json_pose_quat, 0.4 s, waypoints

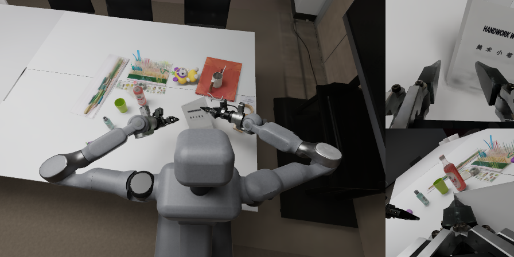R 489 -14 239, 42 89 -20, 77 -46 -43, 1. L 420 137 197, 51 -48 -72, 6 -81 58, 44. Camera -155 27 1206, 46 1 -89, 3 -100 1
{"right": {"position": [0.489, -0.014, 0.239], "rotation": [0.451, -0.732, -0.255, -0.442], "gripper": 0.001}, "left": {"position": [0.420, 0.137, 0.197], "rotation": [0.287, 0.920, 0.109, 0.243], "gripper": 0.044}}

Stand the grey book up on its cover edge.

{"right": {"position": [0.468, -0.029, 0.244], "rotation": [0.501, -0.632, -0.323, -0.495], "gripper": 0.000}, "left": {"rotation": [0.287, 0.920, 0.109, 0.242]}}
